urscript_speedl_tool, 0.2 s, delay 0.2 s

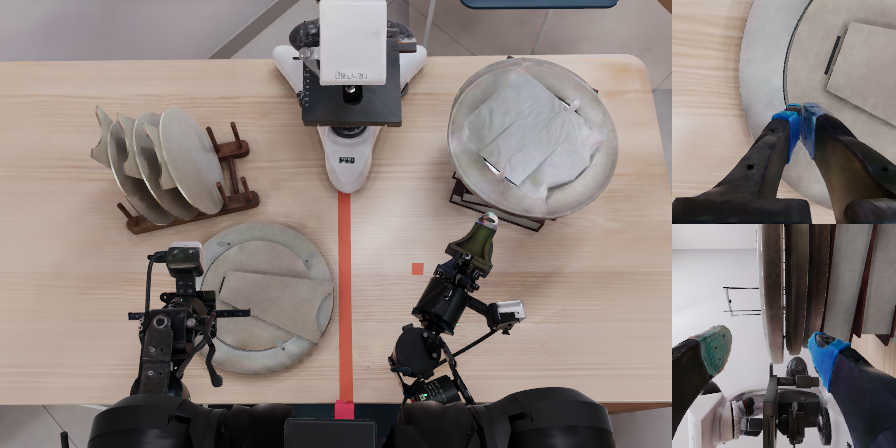R 193 834 296, 50 -1 86, 0 100 1, 51. L -211 949 216, -2 92 38, 100 1 4, 0. Camera 998, -1 94 34, 100 1 0

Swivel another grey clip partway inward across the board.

speedl(in_tool([0.000, 0.000, 0.000, 0.00, 0.00, 0.00]), a=5) # right
rq_move(114) # right
speedl(in_tool([0.119, 0.042, 0.063, 0.29, 0.23, -0.52]), a=5) # left
rq_move(254) # left
